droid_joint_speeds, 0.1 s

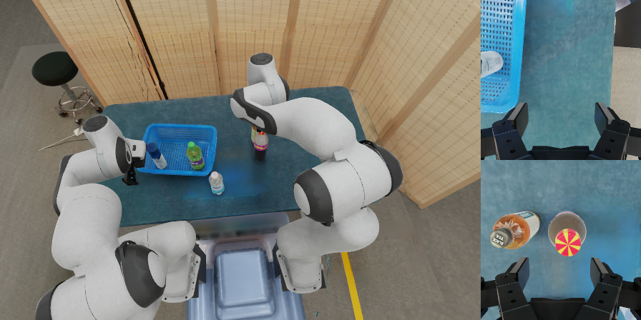R joints 11 -9 5 -130 -1 121 63, 476 -118 280, 1 -2 -100, -100 3 -2, 60. L joints 12 -40 11 -162 8 122 60, 295 373 242, 0 1 -100, -100 -2 0, 64. Camera -174 -16 1162, 48 -2 -88, -6 -100 -2

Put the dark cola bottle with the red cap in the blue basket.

[-0.03, 0.01, -0.04, 0.02, 0.01, -0.05, -0.06, 0.29, 0.00, 0.00, 0.00, 0.00, 0.00, 0.00, 0.00, 0.25]
